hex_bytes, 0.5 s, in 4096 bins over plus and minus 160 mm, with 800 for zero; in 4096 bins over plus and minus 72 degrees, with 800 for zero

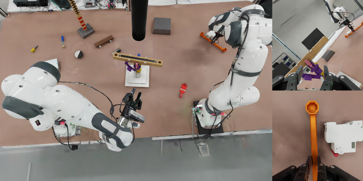R 660 1132 783, 1 100 1, 68 -1 74, 14. L 2 886 260, 35 3 94, 66 70 -27, 48. Camera 1164, 0 96 29, 100 0 0

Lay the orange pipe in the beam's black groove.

83F7C969B800800800FEC8008008008008008006F9
